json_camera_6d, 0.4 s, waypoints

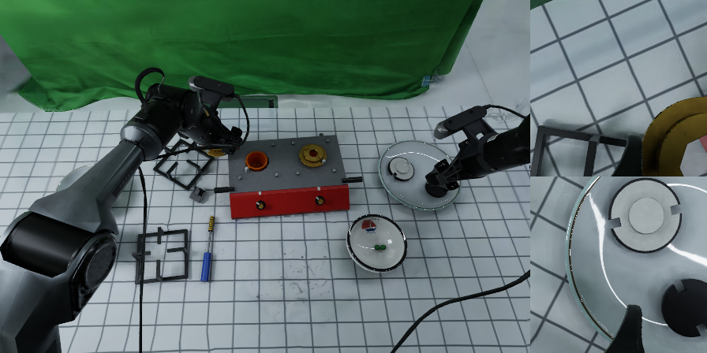R 358 -11 676, -15 21 97, 88 -42 23, 64. L -100 -80 725, 16 13 98, 91 35 -20, 72. Camera 676, 0 -49 -87
{"right": {"position": [0.358, -0.011, 0.676], "rotation": [-0.452, -0.884, 0.124, 0.879, -0.417, 0.230], "gripper": 0.064}, "left": {"position": [-0.100, -0.080, 0.725], "rotation": [0.372, -0.927, 0.058, 0.914, 0.354, -0.199], "gripper": 0.072}}

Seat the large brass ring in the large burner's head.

{"right": {"position": [0.378, 0.009, 0.695], "rotation": [-0.398, -0.907, 0.135, 0.910, -0.372, 0.183], "gripper": 0.063}, "left": {"position": [-0.020, -0.059, 0.702], "rotation": [0.290, -0.957, 0.004, 0.945, 0.286, -0.157], "gripper": 0.031}}
